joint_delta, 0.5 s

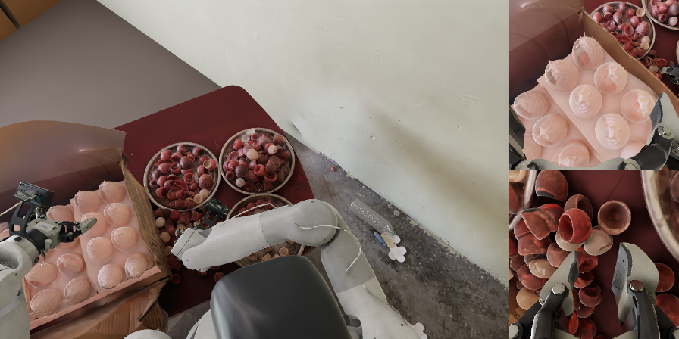R joints 6 -108 -25 -82 152 32 -68, 360 160 40, 44 0 -90, -57 -77 -28, 34. L joints 128 -29 -162 -118 -7 -19 -76, 360 439 342, 75 -30 -58, -39 -92 -2, 126. Camera 43 17 1169, 42 -3 -91, -9 -100 -1

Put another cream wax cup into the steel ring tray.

R473504496516475507505500
